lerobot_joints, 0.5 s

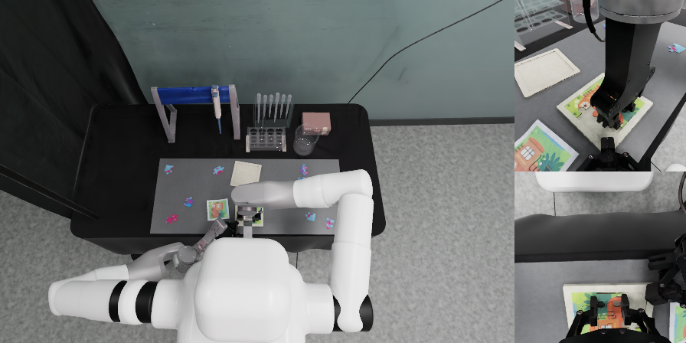R joints 90 13 -119 -98 -8 -2 62, 294 4 20, 0 0 -100, -3 100 0, 28. L joints -5 58 69 -117 -31 0 21, 273 56 18, 64 -61 -47, -69 -73 0, 0. Camera 19 -30 1186, 38 1 -93, 4 -100 1
{"right_j1.pos": 90.3, "right_j2.pos": 12.6, "right_j3.pos": -118.5, "right_j4.pos": -98.0, "right_j5.pos": -7.6, "right_j6.pos": -2.5, "right_j7.pos": 61.7, "right_grip.pos": 40, "left_j1.pos": -4.7, "left_j2.pos": 58.1, "left_j3.pos": 69.1, "left_j4.pos": -116.6, "left_j5.pos": -31.0, "left_j6.pos": -0.3, "left_j7.pos": 21.1, "left_grip.pos": 0}

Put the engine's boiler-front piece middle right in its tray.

{"right_j1.pos": 91.6, "right_j2.pos": 11.6, "right_j3.pos": -119.8, "right_j4.pos": -98.0, "right_j5.pos": -6.2, "right_j6.pos": -2.3, "right_j7.pos": 60.5, "right_grip.pos": 31, "left_j1.pos": -4.7, "left_j2.pos": 58.1, "left_j3.pos": 69.1, "left_j4.pos": -116.6, "left_j5.pos": -31.0, "left_j6.pos": -0.3, "left_j7.pos": 21.1, "left_grip.pos": 0}
